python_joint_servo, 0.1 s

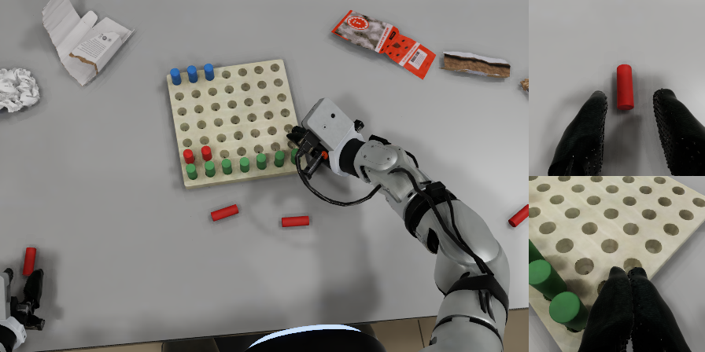R joints -44 -33 73 47 62 -4 22, 401 -61 23, 59 64 -50, 74 -67 1, 0. L joints -9 83 -84 17 -92 -38 -13, 234 339 29, 84 -13 -52, -14 -99 2, 30. Camera 7 31 963, 34 -4 -94, -11 -99 0
right.servo_j([-0.771, -0.571, 1.266, 0.821, 1.081, -0.064, 0.384])
right.gripper.move(0.000)
left.servo_j([-0.166, 1.443, -1.465, 0.301, -1.599, -0.672, -0.232])
left.gripper.move(0.030)

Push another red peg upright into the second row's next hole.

right.servo_j([-0.772, -0.572, 1.275, 0.812, 1.084, -0.034, 0.380])
left.servo_j([-0.188, 1.347, -1.462, 0.430, -1.598, -0.652, -0.264])
